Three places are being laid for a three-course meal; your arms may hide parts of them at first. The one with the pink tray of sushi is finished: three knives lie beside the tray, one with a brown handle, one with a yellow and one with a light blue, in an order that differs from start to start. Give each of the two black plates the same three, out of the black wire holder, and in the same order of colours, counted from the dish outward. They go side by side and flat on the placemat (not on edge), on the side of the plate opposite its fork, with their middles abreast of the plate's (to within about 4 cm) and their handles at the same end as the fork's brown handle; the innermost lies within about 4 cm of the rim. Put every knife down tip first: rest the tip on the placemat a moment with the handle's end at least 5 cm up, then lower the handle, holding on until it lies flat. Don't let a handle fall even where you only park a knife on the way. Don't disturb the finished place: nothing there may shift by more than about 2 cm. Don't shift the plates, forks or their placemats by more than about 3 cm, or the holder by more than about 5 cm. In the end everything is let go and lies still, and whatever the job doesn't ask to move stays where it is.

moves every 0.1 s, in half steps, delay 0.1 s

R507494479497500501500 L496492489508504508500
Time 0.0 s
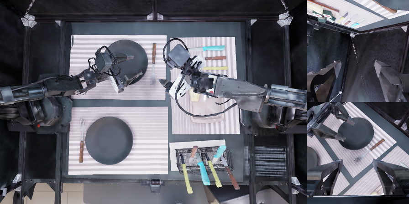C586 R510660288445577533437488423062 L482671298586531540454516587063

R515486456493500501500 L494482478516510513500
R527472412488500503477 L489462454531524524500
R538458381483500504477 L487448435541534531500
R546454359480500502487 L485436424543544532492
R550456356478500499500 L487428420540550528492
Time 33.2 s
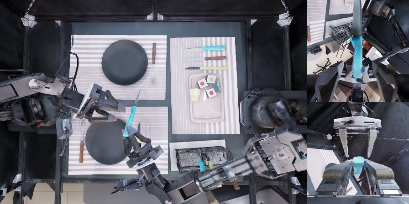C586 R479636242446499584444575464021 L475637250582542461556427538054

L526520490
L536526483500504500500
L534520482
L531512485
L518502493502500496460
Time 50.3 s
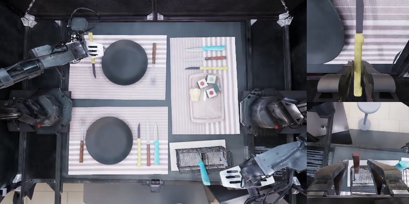C586 R566669190503586449600501507038 L432697320500592539400499503013

R507520483 L497528503
R507510490 L497520503
R505504493 L495512502
R507500494500500500461 L497508501
R507500494500500500461 L496508500
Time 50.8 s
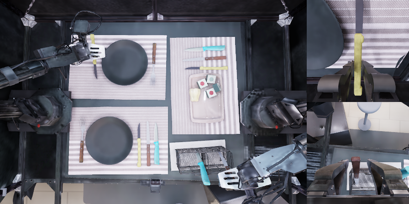C586 R566673188502586449600502507024 L432701320500592540400498504013

R507494494499498502476 L496518505488496502490
R504488495497498501489 L496526509480496502490
R504470495495500502489 L497532518471494501490
R504450495490500502489 L499534522468494499490
R499414497484500502490 L502534520468494497490
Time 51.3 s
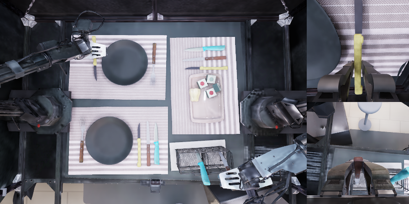C586 R568670187503585448600502508011 L431707321498597524400497505013

R496388500480502500490 L502532520470492498490
R494366504476502500490 L503526519477492497490
R496352505472500499490 L504520517481494498490
R494348508471504502490 L504512515488494497490
R491348511469508506490 L505504513493494497490
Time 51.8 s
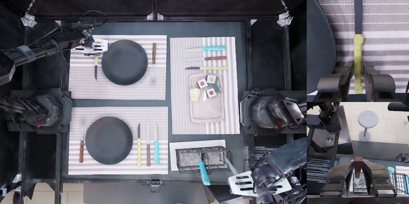C586 R567644188504575435600501507011 L431713322497600506400497504013

R469370530467526512490 L503502512497496497514
R449392548463544515490 L502502512499496497510
R418424573466560513490 L502500512501496498508
R398448589467568510490 L498498510
R386474601471570502490 L498486510
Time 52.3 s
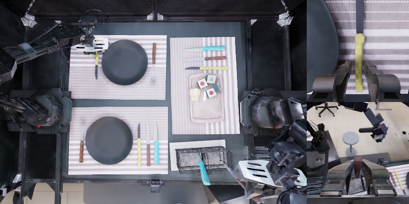C586 R554624201473557422596509473011 L432713322499600504400498503021

R380484605473566501490 L500472511503496497500
R380494605475558498490 L500442509507498499500
R380502605475552493490 L503418508511500500500
R378506604475548493490 L511392496531504505500
R377506603476544494490 L518380484549510508500
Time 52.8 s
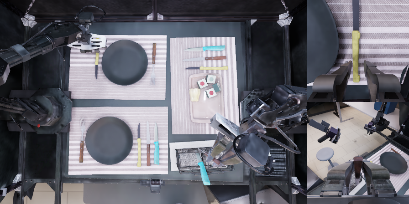C586 R528624225442545432575497434011 L430703323496599510400496502022

R376504601477538497490 L532376457565524502533
R374504600477536499490 L535382435571532496533
R370506598476534500490 L543388416569540482520
R371508597478532501490 L547394407564546473500
R369514587475532502490 L549402397555552463500
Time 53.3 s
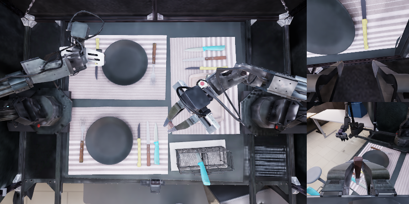C586 R500630246426537443553480418011 L439676308511581557403498522054

R368518578475532502490 L552410390547554457500
R389518554477526503490 L556416385538556453500
R411514533481520505490 L558418381530556452500
R450496511487512505490 L560422378522556455500
R477484499496504505490 L561424374516554457500
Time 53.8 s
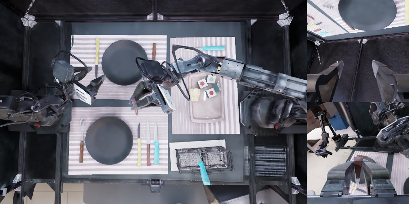C586 R478639259417530453536465413011 L452657283562550560424521561054

R492476492 L562430372512550462500
R497474492501498507490 L563430370508546466500
R497476492 L561436380506540472500
R499476493 L564438388505534474500
R499480493 L559456425503522482500
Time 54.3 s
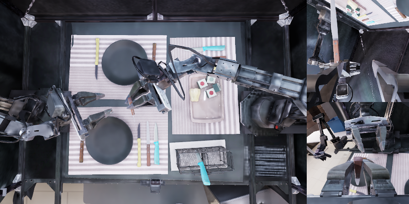C586 R477637259416529453536466413011 L464643257589528536456534583054

R502486494 L553476458503512488500
R502486496 L539488486501504494500
R503490499 L527492499
R503490499 L515492500
R503494499 L511492500
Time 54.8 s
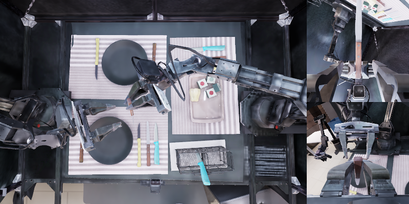C586 R477636258416528453537466413011 L471641251592524530463535586054

L508492501
L508494501
L508492501
L506496502
L504496502
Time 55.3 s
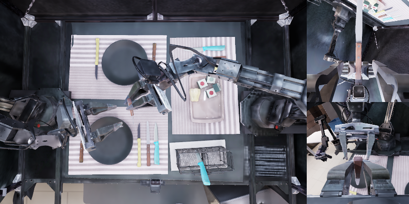C586 R477635258416528453537467413011 L472641251592524531462535586054

hold
hold
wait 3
L509502504501502503500
L519504506
L533506514
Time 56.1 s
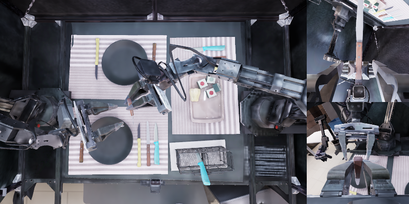C586 R477635258416528453537467413011 L473641252592524530462535586054

L543508516501502503500
L542510514
L536508511
L522504505499500502460
L511500500500502500460
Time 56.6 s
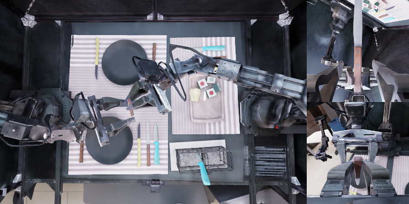C586 R477635258416528453537467413011 L482643255592526530462534586041

L505498498500502500460
L502498501500500500478
L501496498498500499487
L500496500498500499487
L500496500498500499487
hold
R499502502501502498523 L500496500
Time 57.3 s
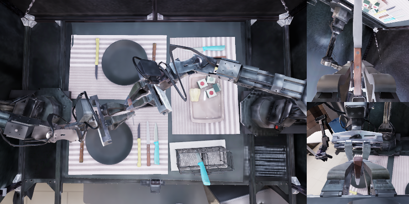C586 R478635258416528453538467414011 L482643255592526530462534586014

R499502502501500498523
R507502503500500500518 L494496498
R515500505 L490496498
R540502509500498500500 L467502512501496503490
R564504513 L448510525502492505490
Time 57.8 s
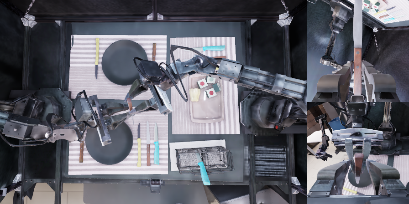C586 R480636257417528452538467414033 L481641256592526531461535585014

R588508484508490497500 L422530560500484511490
R598512449514480493500 L408548591499476517490
R607518414521468492512 L400560614497466523490
R611526395526462491512 L397564621494460524490
R611532380529454493507 L396570618491458526490
